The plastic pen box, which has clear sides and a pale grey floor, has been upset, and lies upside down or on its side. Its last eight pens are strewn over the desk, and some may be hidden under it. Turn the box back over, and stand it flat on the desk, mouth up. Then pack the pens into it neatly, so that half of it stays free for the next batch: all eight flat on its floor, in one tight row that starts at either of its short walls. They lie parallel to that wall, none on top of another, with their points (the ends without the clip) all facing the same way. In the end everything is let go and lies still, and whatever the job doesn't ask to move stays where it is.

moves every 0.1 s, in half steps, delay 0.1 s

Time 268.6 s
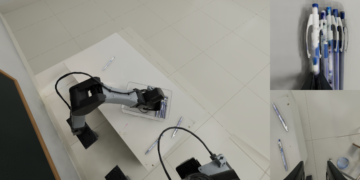C564 R552634240541589522549499413028 L535698318552585512584452477007

hold
L497502503
hold
hold
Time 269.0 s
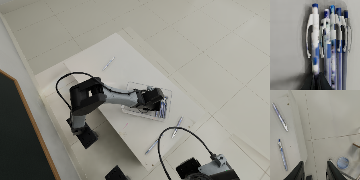C564 R552634240541589522549499413028 L536698319552584513584451477007

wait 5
L497502500500500500509
L499502499500500500509
L499500499500500500507
L493504498
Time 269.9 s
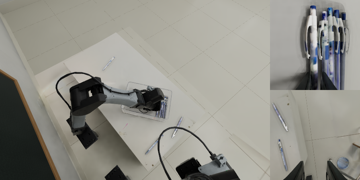C564 R552634240541589522549499413028 L536698319553584513584450477014

L493504498
L493504498
L493500498
L493494498
L490468501502500496500
L489444503503500489500
L484404509506500480500
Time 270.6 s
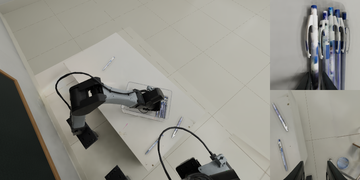C564 R552634240541589522549499413028 L534698318552584513584451477015

L494366520509502469500
L486340543511502468500
L473338556509504472500
L441368572509510489500
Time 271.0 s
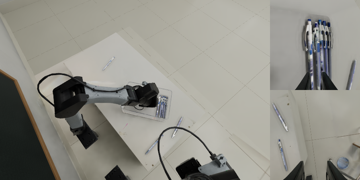C564 R552634240541589522549499413028 L529680324560578518579444478015

L423392581510514502500
L406420592512520519505
L397438598515526527505
L388454597515532536506
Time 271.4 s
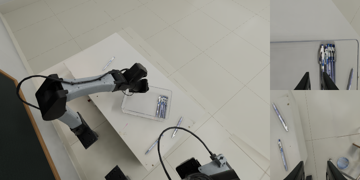C564 R552634240541589522549499413028 L513670342553582522584452476019

L383466597514534541500
L383478597513538546505
L381488599511540550500
L380494600509542550505
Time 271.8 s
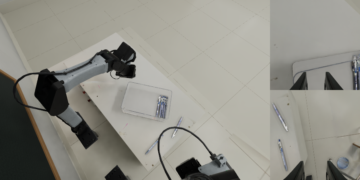C564 R552634240541589522549499413028 L493667360535591522590473466025

L377492606509542550500
L378502607509538541500
L380512606508536534500
L385532603505530523500
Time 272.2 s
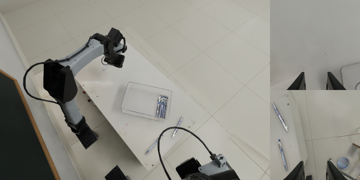C564 R552634240541589522549499413028 L472670378517597519589494454027

L394544606507524513500
L414542598507520504500
L434534593510518499500
L470510576514516495500
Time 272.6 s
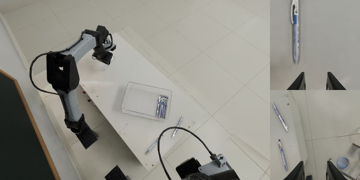C564 R552634240541589522549499413028 L453681390509599514587499450027

L493492559516514493500
L509480541514512492500
L516476534513510490500
L518478530513506490500
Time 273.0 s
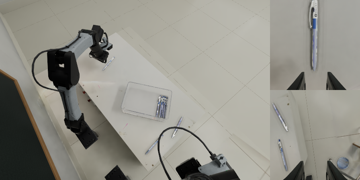C564 R552634240541589522549499413029 L449682394509598516585501447027

L519482526510506490500
L519482526510504490500
L519482523510504490500
L518484522509504492500
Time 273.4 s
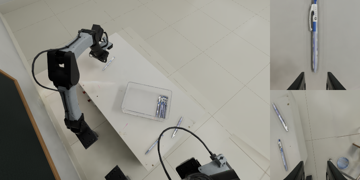C564 R552634240541589522549499413029 L450681395510598518584501446027

L512488516506502495500
L507492510
hold
hold
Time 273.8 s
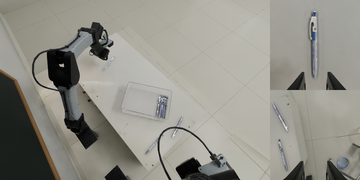C564 R552634240541589522549499413029 L452680398513597521584500445027

L499504499
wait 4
L500508500
L500516500
L503548506
L505580511
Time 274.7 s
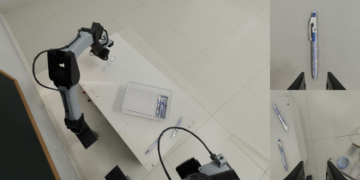C564 R552634240541589522549499413029 L452681398513597521584500445027

L507600510
L510600513
L511572514
L511546517
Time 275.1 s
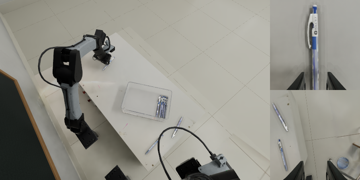C564 R552634240541589522549499413029 L453696400513598518583499445027

L508526512
L504518504
L503514497
L502514493
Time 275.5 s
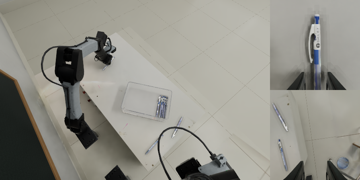C564 R552634240541589522549499413029 L454698402514597521583501445027

L500514489
L500514489
L500514489
L500512492
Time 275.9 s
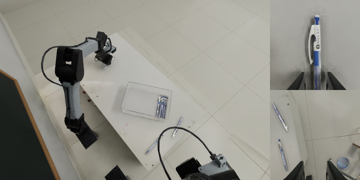C564 R552634240541589522549499413029 L454699402514597521583500445027

L499508496
L497504497
hold
hold
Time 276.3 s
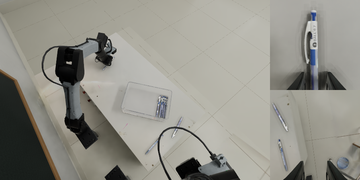C564 R552634240541589522549499413029 L454700401513597520584500445027

hold
hold
L499498501500500500478
L499498501500500500478
L499498501500500500490
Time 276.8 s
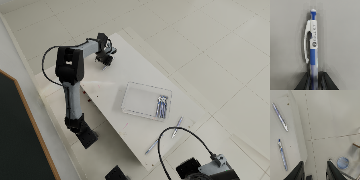C564 R552634240541589522549499413029 L454700401513597520584500445007

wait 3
L500494500
L500488500
L507466493
L513442488
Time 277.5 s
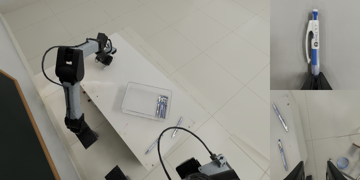C564 R552634240541589522549499413029 L454700401513597520584500445007

L535408467
L557376449
L580348427507498496500
L592340413509496495500
